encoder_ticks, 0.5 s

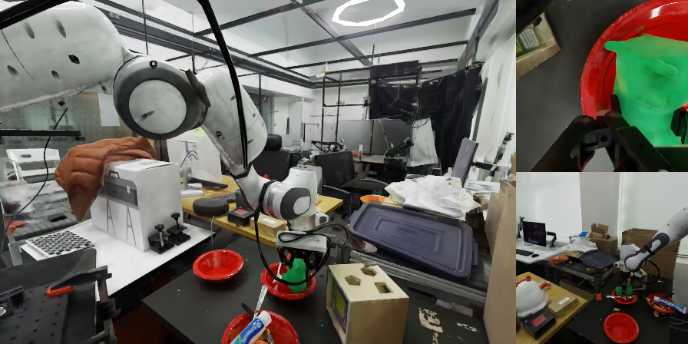R joints -14 73 17 -71 -25 141 -30, 711 -17 63, 0 0 -100, -63 77 0, 46. Camera 232 -478 533, 56 80 -20, 82 -57 -1
1887,2874,2236,1239,1766,3654,1705,46

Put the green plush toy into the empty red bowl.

1877,2816,2244,1186,1769,3646,1710,5
